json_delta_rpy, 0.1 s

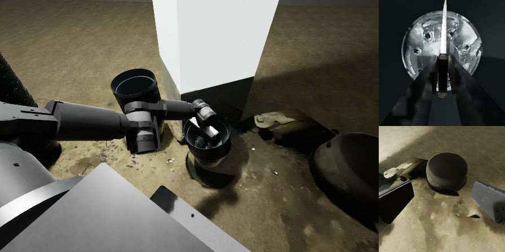R 631 -398 447, 76 0 -65, -4 -100 -4, 86. L 643 287 161, 22 -11 -97, -24 -97 5, 13. Base. Head 35 50. Camera 137 46 939, 53 38 -76, 58 -81 0

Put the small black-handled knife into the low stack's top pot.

{"right": {"position": {"x": -0.2, "y": 0.0, "z": 0.4}}, "left": {"grip": 0.00}}
